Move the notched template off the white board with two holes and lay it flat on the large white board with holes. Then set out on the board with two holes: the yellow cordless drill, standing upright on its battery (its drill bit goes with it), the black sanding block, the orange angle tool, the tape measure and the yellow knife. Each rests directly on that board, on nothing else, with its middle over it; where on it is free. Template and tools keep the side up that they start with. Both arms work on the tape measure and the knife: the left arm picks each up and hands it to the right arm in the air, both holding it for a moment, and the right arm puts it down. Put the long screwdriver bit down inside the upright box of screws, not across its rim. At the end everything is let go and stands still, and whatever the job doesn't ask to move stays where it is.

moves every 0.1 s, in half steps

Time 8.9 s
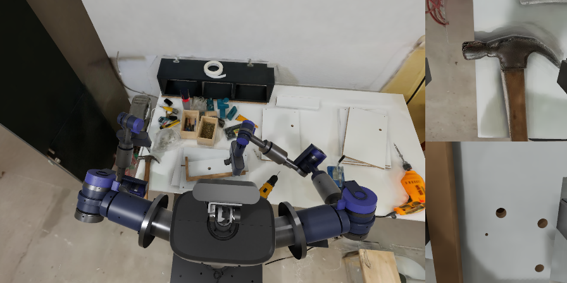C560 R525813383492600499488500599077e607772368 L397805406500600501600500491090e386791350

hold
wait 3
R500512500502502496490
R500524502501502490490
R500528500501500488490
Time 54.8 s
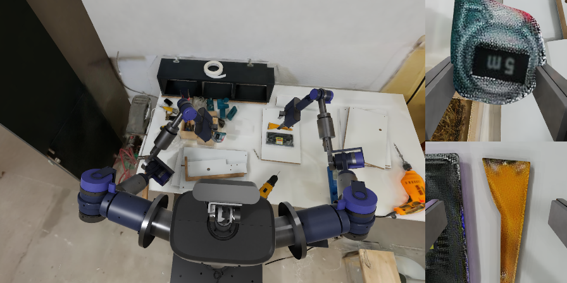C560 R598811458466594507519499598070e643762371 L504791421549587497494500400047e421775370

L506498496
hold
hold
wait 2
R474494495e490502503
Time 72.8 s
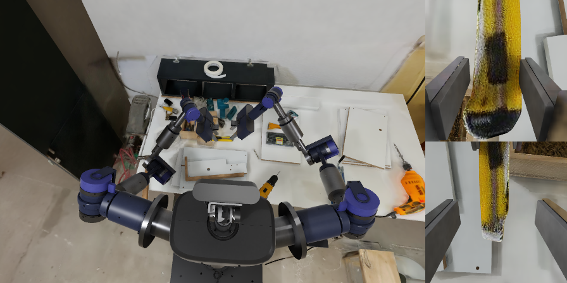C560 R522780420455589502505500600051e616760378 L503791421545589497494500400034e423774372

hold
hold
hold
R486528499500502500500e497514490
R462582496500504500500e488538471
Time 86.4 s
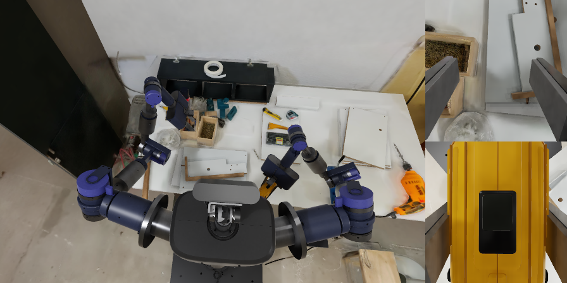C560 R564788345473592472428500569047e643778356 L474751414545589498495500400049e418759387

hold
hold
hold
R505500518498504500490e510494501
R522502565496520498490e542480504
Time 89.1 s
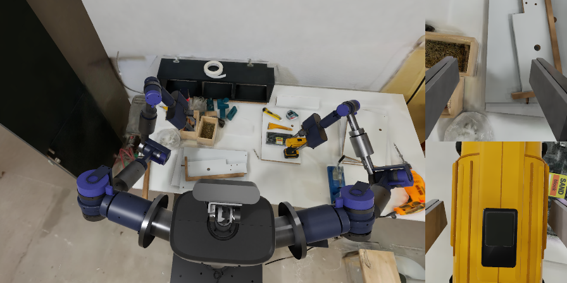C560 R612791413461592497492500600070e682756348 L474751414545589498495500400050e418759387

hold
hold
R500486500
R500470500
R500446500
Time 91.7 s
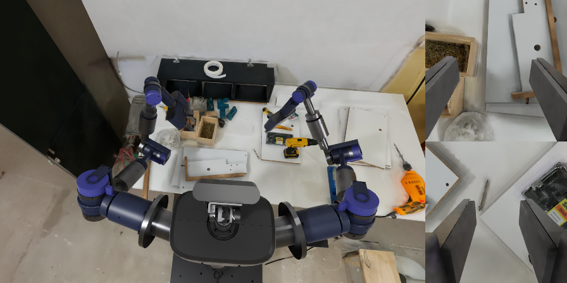C560 R570786425482598505580511559029e637759375 L474751414545589498495500400050e418759387

R431726476482546469500e412578461
R452680467491534472500e430562462
R473610473495518482500e455538474
R487542489498506492500e481514491
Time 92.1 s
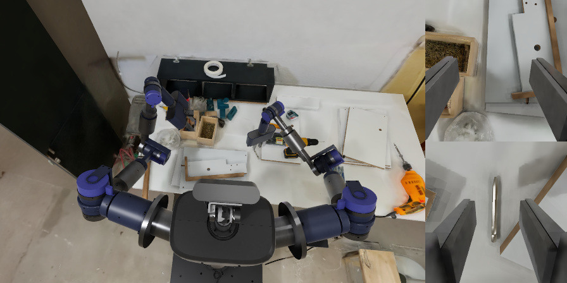C560 R562818420500600500591500541029e625771369 L474751414545589498495500400050e418759387

R496508498
hold
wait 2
R504510496e506506494
R507532488500504500500e511518481
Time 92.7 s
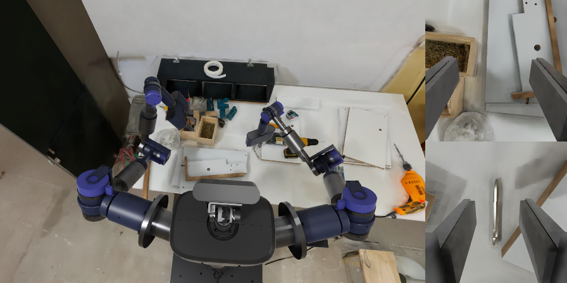C560 R562820420500600500592500539029e625771368 L474751414545589498495500400050e418759387

R507538486e511520479
R504520492e507510488
R500504498
hold
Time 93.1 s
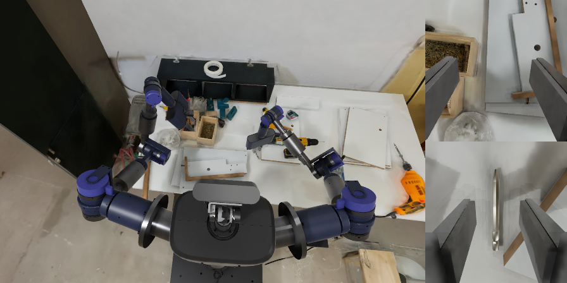C560 R563824417500600499592500538029e626774366 L474751414545589498495500400050e418759387

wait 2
R502508498e504504496
R504524494e505510488
R504526494e507512488
R502514496e504506494
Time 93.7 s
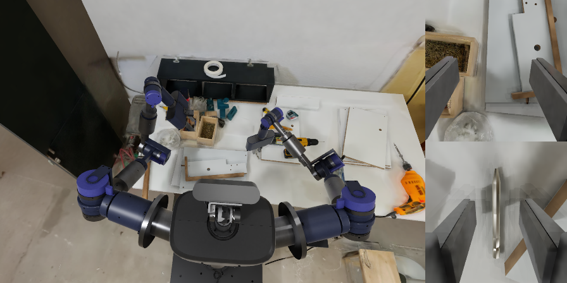C560 R563827417500600500592500538029e626775364 L474751414545589498495500400050e418759387

hold
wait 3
R500502500
R500504500
R500504500
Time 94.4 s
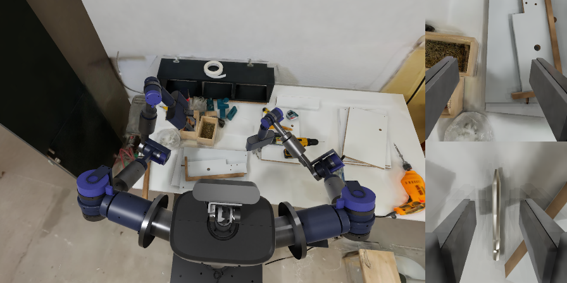C560 R563827417500600500592500538029e626775364 L474751414545589498495500400050e418759387

R500504500
R500504498
R500506500
R500506500
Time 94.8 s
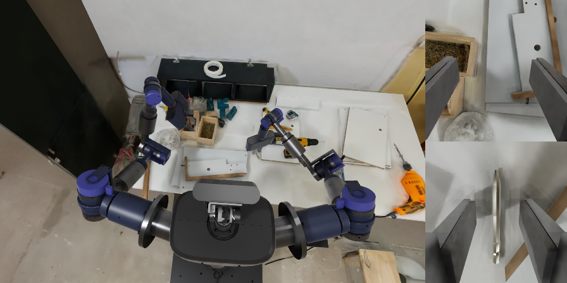C560 R563828417500600500592500538029e627775364 L474751414545589498495500400050e418759387

hold
R500504500
R500506500
R500506500
R500500500
hold
hold
R500498498
R500496498
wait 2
R500498500
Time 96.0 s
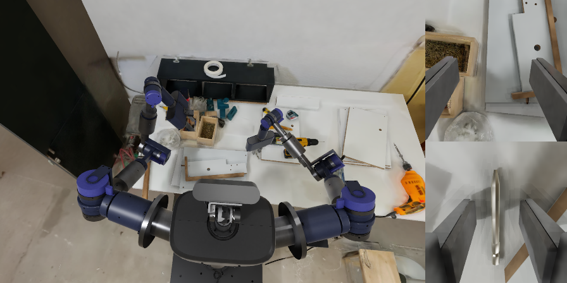C560 R563829417500600500593500538029e627775364 L474751414545589498495500400050e418759387

R502498500500500500471
R500498500500500500471
R500500500500500500488
R500500500500500500494
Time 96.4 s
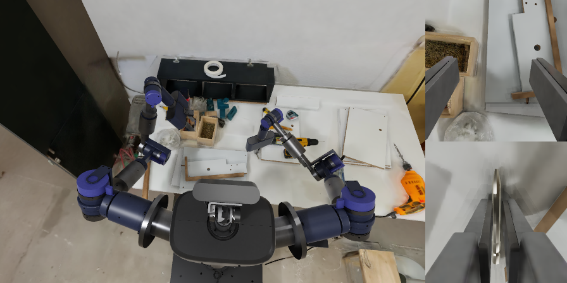C560 R563829417500600500592500538006e626775364 L474751414545589498495500400050e418759387

R500500500500500500494
R500500500500500500494
R500484500
R500470500
R480444509500514500494
R461424516500530500494
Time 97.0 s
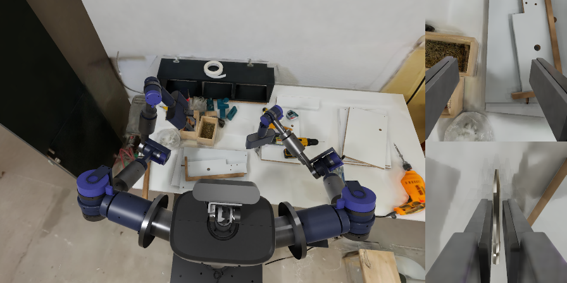C560 R561821417501600500595499531006e624773366 L474751414545589498495500400050e418759387

R471450512500518500494
R490486505
hold
hold
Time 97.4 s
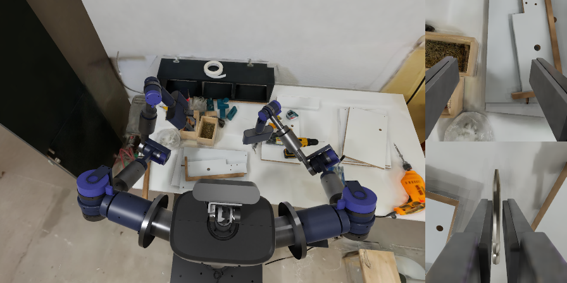C560 R558816419500600500597500526006e619770369 L474751414545589498495500400050e418759387

hold
R481496511504504504494e490498503
R428484544511516511494e453488511
R366466577515526519494e405472521
R315444596519532525494e369454525
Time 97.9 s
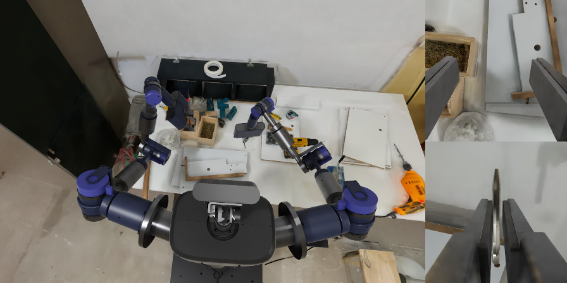C560 R539812430491599509599508512006e607767371 L474751414545589498495500400050e418759387

R289432592521536527494e353440518
R288428572521534525494e354434506
R304430549517526523494e368436495
R343444527513518519494e395446490
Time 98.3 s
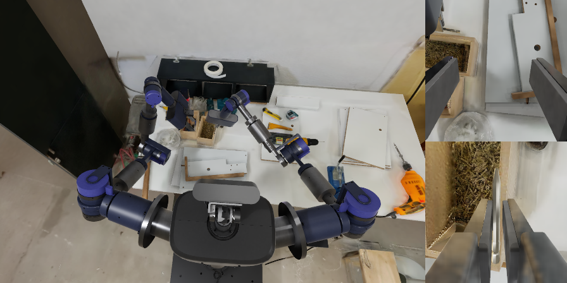C560 R498798445478594526596525491006e580755373 L474751414545589498495500400050e418759387

R404464509509510512494e437466489
R462486500e474486495
R492498500
hold
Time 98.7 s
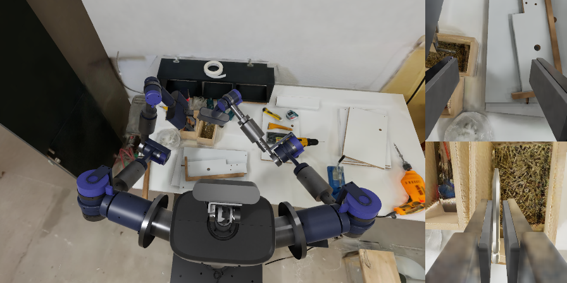C560 R489795445475592529595529489006e573751372 L474751414545589498495500400050e418759387

hold
hold
R498510502
R498524504
R498528504
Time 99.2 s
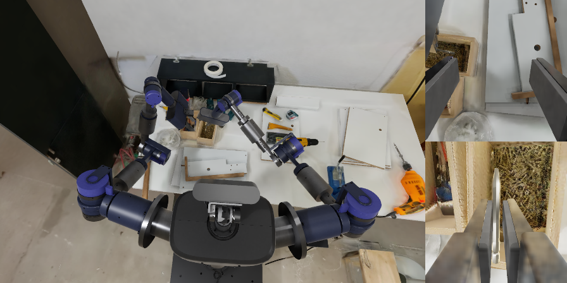C560 R489797446475592529595529488006e573752371 L474751414545589498495500400050e418759387

R498528504
R498520502
R498520502e489506489
R498526504e487508487
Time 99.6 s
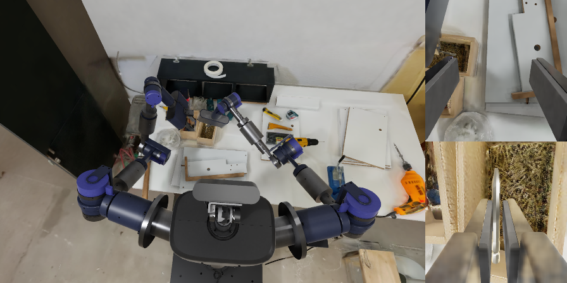C560 R489802447476592529595529489006e572753370 L474751414545589498495500400050e418759387

R496528502
R496528502
R498520502
R498520502
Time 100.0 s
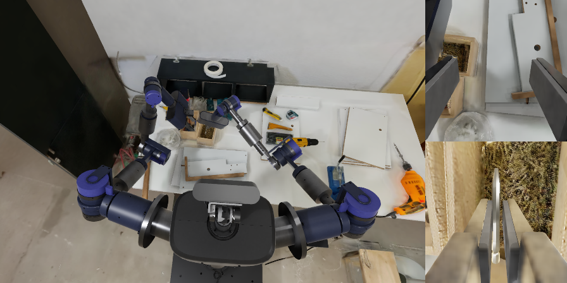C560 R488807448475592529595529488006e571755369 L474751414545589498495500400050e418759387

R496524504
R496528504
R496528504
R496528504
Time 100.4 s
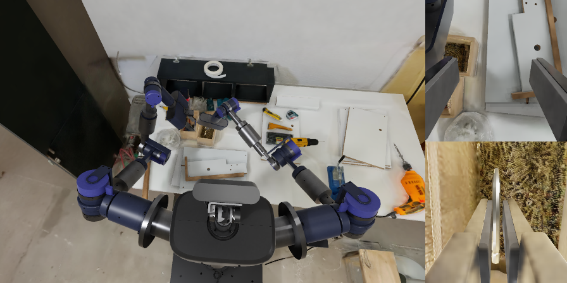C560 R488813449475592529595529488006e571755368 L474751414545589498495500400050e418759387

R496528502
R496528502
R496524502e485498491
R496516502e488498493
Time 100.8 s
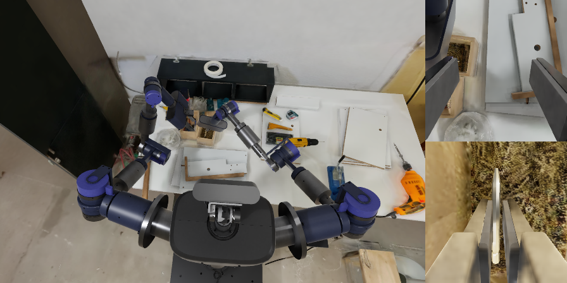C560 R487818450476592530595529488006e569755367 L474751414545589498495500400050e418759387

R496510500
R498506500500500500514
R500502500500500500514
R500500500500500500506
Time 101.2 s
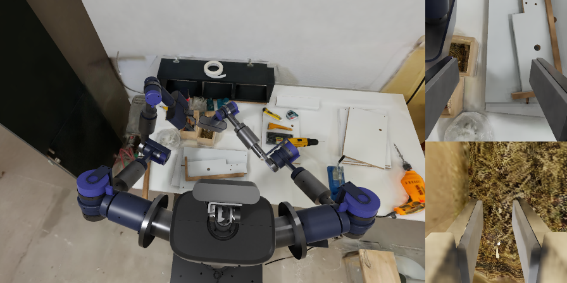C560 R487820450476592529595529488020e569755366 L474751414545589498495500400050e418759387

hold
hold
hold
R502484498
R504470496
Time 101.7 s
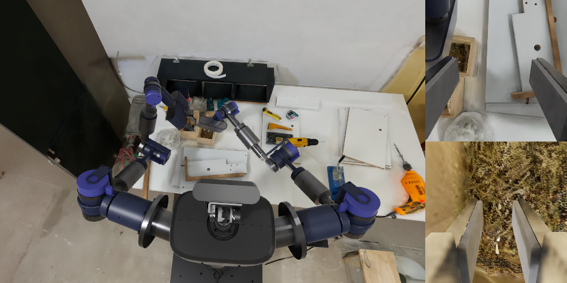C560 R487818449476593529595529489020e569755366 L474751414545589498495500400050e418759387

R508440492
R511416487
R508412492
R506418496
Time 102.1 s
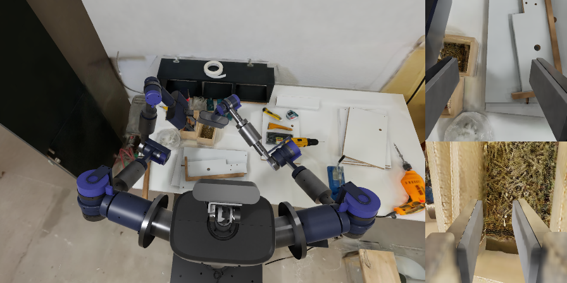C560 R489802447476593529595528489020e570754368 L474751414545589498495500400050e418759387

R502412498500500500540
R500406500500500500540
R498444502500500500522
R500484502
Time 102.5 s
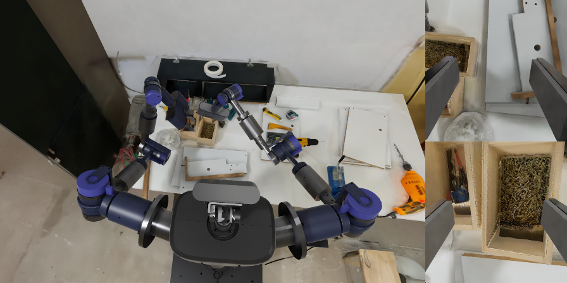C560 R489787448475592529595529489060e569747372 L474751414545589498495500400050e418759387

hold
hold
hold
hold
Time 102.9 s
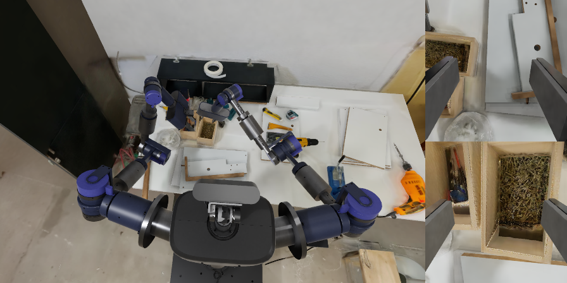C560 R489787447475592529595529488060e569748372 L474751414545589498495500400050e418759387

hold
hold
hold
hold
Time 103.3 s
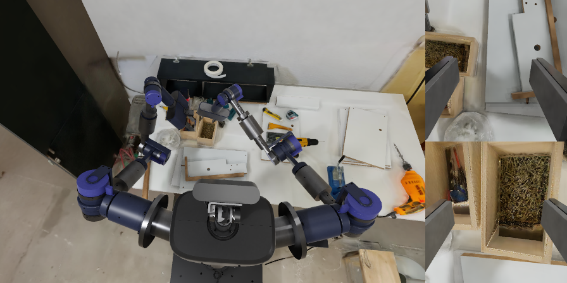C560 R489787447475592529595529488060e569748372 L474751414545589498495500400050e418759387

hold
hold
hold
hold
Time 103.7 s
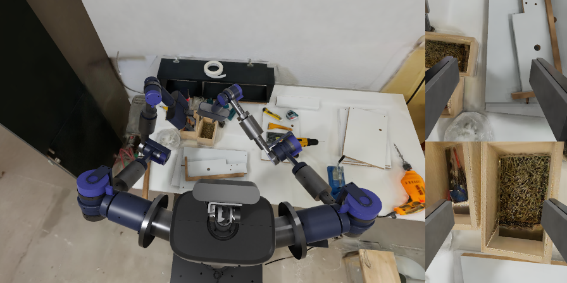C560 R489787447475592529595529488060e569748372 L474751414545589498495500400050e418759387

done
